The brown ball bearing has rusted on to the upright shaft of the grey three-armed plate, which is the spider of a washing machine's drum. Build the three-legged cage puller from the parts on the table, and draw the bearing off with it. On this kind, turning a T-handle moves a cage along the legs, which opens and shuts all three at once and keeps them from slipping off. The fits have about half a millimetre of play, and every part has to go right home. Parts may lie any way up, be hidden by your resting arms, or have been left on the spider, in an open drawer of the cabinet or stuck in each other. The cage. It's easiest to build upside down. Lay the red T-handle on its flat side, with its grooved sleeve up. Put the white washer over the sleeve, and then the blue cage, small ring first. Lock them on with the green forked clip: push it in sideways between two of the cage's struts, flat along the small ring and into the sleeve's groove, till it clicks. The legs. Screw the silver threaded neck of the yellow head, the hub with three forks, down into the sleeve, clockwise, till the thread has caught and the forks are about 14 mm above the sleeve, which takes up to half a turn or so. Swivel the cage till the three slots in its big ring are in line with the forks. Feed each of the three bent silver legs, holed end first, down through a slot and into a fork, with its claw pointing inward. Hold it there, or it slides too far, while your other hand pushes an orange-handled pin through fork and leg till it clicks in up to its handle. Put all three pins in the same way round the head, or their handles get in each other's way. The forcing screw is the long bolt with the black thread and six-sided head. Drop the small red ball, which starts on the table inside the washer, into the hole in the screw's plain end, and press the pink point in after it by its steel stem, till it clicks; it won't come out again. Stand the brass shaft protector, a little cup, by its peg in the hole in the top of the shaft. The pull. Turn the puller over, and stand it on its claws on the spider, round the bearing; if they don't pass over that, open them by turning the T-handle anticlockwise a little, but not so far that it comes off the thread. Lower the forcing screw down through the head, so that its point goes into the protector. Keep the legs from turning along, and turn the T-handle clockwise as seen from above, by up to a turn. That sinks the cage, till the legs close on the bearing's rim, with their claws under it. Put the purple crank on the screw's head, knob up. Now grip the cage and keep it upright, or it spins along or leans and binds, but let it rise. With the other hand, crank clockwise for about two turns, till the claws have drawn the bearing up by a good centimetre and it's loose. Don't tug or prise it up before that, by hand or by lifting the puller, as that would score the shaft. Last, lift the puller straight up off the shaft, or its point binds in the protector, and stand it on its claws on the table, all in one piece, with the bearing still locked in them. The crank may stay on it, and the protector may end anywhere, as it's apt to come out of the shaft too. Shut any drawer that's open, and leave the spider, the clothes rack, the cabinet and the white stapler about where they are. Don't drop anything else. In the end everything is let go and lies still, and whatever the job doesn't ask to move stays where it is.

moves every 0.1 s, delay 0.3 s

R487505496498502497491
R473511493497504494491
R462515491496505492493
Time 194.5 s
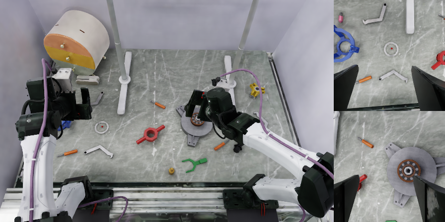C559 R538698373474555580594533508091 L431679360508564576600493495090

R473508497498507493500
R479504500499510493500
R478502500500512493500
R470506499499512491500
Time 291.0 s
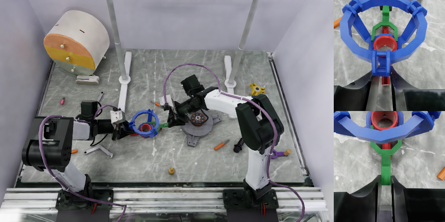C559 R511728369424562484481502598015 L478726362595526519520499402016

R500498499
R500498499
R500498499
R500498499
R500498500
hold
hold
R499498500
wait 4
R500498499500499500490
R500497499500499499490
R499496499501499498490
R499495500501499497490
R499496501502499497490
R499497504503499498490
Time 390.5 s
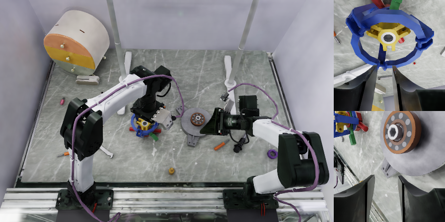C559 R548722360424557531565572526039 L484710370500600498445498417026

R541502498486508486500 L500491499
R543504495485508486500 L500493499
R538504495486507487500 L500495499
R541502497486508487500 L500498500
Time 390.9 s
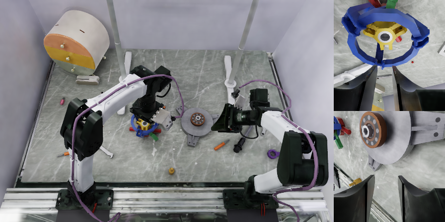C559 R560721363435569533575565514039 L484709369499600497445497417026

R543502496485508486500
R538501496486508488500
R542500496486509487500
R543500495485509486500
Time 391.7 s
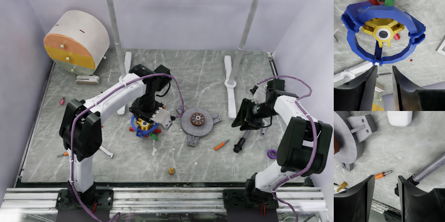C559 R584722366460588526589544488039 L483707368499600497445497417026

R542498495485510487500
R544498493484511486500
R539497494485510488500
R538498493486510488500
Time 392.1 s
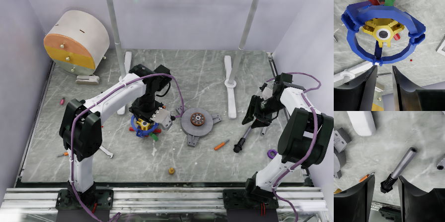C559 R595723369473594520592531477039 L483707368499600497445497417026

R533498491486510489500
R531497491487510490500
R528497492488509491500
R520496490490507494500
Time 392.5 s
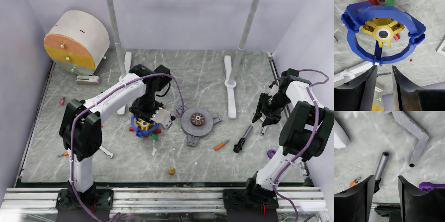C559 R607723371487598513593517467039 L483707368499600497445497417026

R514500489491506496500
R510503489492505497500
R508505490493505497500
R508506491494505498500
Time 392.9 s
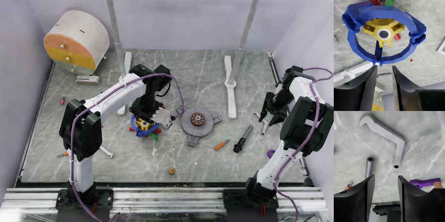C559 R614723372495600508592508462039 L483707369499600497445497417026

R508506492495505498500
R509506493495505498500
R508507493495505498500
R507506493495504498500
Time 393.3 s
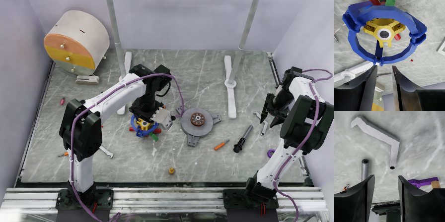C559 R615725371497600504592505460039 L483707369499600498445498417026

R506503494496504498500
R505501494497504499500
R504500494497504499500
R504500494497503499500
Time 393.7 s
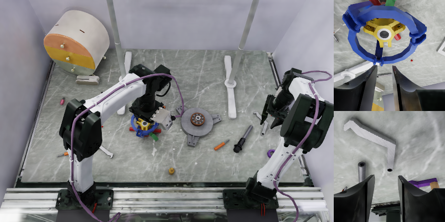C559 R616727370498600502591503459039 L483707369499600498445498417026

R504500494497503499500
R503500494497503499500
R502500496498502500500
R500499497
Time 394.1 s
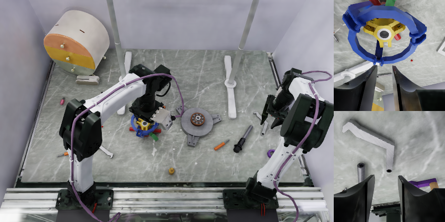C559 R617727370499600502591502458039 L483707369499600498445498417026

R499499498
R499498498
R499498498
hold
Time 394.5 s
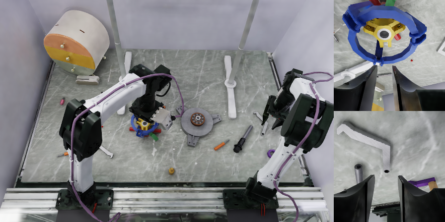C559 R618727370499600501590501456039 L483707369499600498445498417026

hold
hold
hold
hold
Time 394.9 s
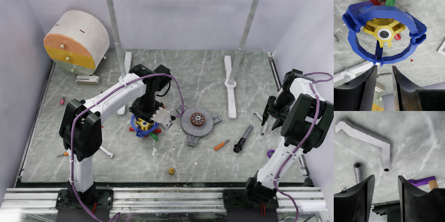C559 R618727369499600500590501456039 L483707369499600498445498417026

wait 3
R499508499
R498515498
R498519497
R498522496
R499522498
R499521499
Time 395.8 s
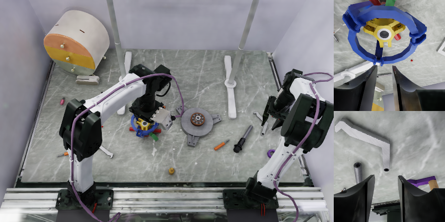C559 R618728369499600500590501456039 L483707369499600498445498417026

R499520499
R499517498
R499517498
R499517498
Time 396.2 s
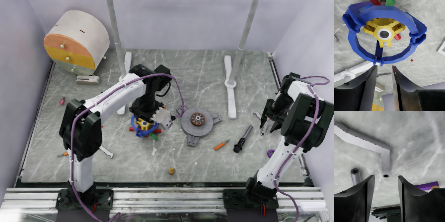C559 R617732368499600499590501456039 L483707369499600498445498417026

R498516498
R498513498
R498510498
R498508497500500500484
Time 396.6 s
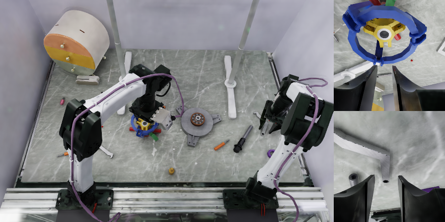C559 R617735368499600500590501456039 L483707369499600498445498417026

R498508496499500500484
R498507497499500500488
R499504499
R499503499
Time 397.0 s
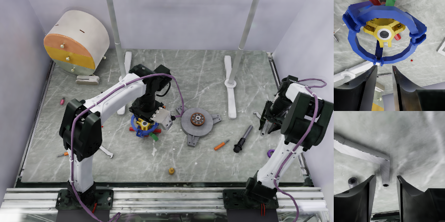C559 R618736369499600500590501456029 L483707369499600498445498417026

R499503498
R498503498
R499503498
R498503498499500500477
R499503498499500500477
R498503498499500501486
R497503499500500501488
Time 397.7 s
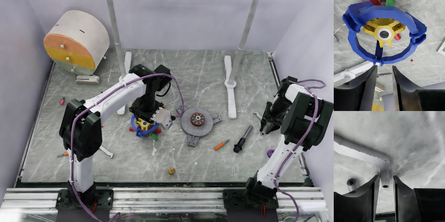C559 R618737368500600500590500456018 L483707369499600498445498417026

R497503499500500501488
R498503498499500501488
R498503498
R498503499
R498503499
R498503499
R498503498
R498503499
R498503498
R498503498
R498499499 L488494493
R499494499 L476488487
R499492499 L469484483
R500480501500500500490 L463474481
R501469501 L460469480502501498500
R501461501 L462473478
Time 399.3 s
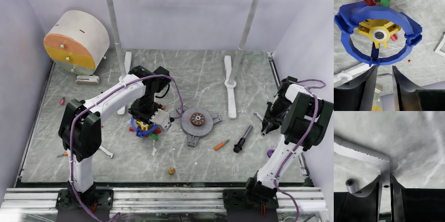C559 R618737368500600500590500456013 L481708367498600496445495417026

R487461503508499500490 L460476476
R472463501515498500490 L460478475499503500500
R463467500518497500490 L462480475499503501500
R455470504522496501490 L481480481498499496519
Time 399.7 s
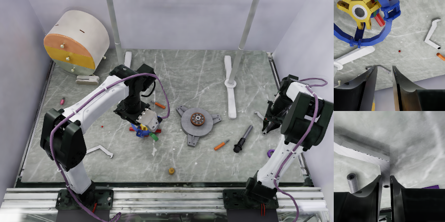C559 R618734368499600498590500456013 L470701363500600498447499415026

R454475510524496501490 L501482487497496492519
R458479511524498502490 L513486492497493489513
R458478513525498502490 L521485496497490486500
R458476515526498502490 L524486496496487485500
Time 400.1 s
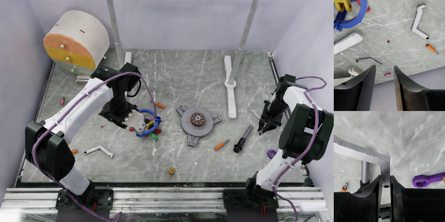C559 R608727364499600510591504459013 L461696358501600498448499415037

R459477515525498502490 L524487495496487485500
R457476515526498503490 L525487495495486485500
R456476515526499503490 L527486495495486484500
R459477515525499503490 L527486497496487484500
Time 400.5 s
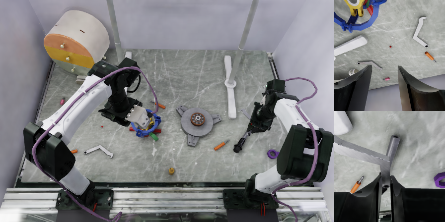C559 R595724363498596527593512465013 L466692358511599498454504411044

R458475515526499503490 L528486496496486483500
R459474516527500502490 L529485497496486483500
R462474515526501502490 L530484500497486483500
R461472516527501502490 L532482502498486482500
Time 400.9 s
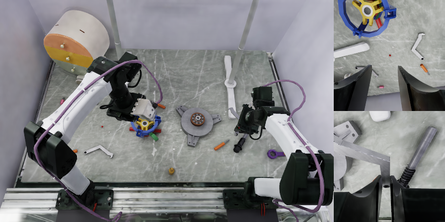C559 R581720362493589544594521473013 L472689358523597497467505406044

R461471517528502503490 L534482502499486481500
R463471516527503503490 L534483502499488481500
R461469516527503504490 L535481503499488481500
R461467518529504505490 L536478503500487480500
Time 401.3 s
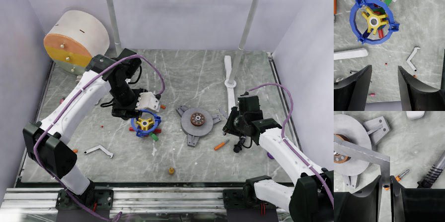C559 R568718361490580559595526482013 L477686358534594498481505402044

R463467517528504505490 L534477503500488480500
R462466516529503506490 L535475503501487479500
R461462517529504507490 L535473502501487479500
R461461517529504507490 L534473501502488480500
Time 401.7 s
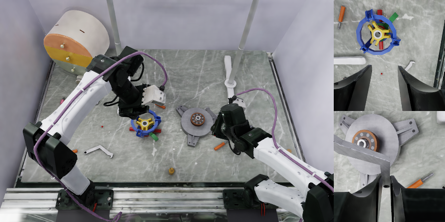C559 R555716360486568572596528492013 L484684358545589501495504400044

R459462515528504507490 L534472500502488479500
R459462514529504508490 L533473500501487479500
R461461513528504509490 L531474500501488479500
R460459511528504510490 L532481502502491482500
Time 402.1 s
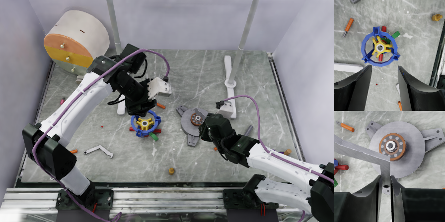C559 R542712360482553583596529502013 L491681360555583507508502400044

R460457511528503510490 L532488502503494485500
R462457509527503510490 L531492503503496487500
R473461509522503509490 L524491503503498489500
R479461508519504510490 L517488504504499491500
